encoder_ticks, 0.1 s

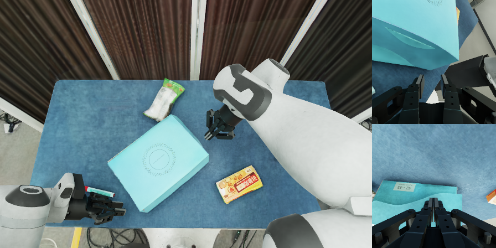R joints 13 30 -5 -110 38 116 -18, 522 -61 92, -35 47 -81, -70 -70 -11, 1. L joints 24 -1 2 -167 -58 122 64, 254 214 90, 4 -78 -62, -54 -54 65, 28. Camera 256 -8 868, 36 4 -93, 9 -100 -1
2195,2395,1993,798,2477,3365,1848,1,2316,2034,2071,147,1388,3436,2774,28

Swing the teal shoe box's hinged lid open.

2195,2395,1993,798,2477,3365,1848,0,2315,2034,2072,147,1387,3437,2774,25
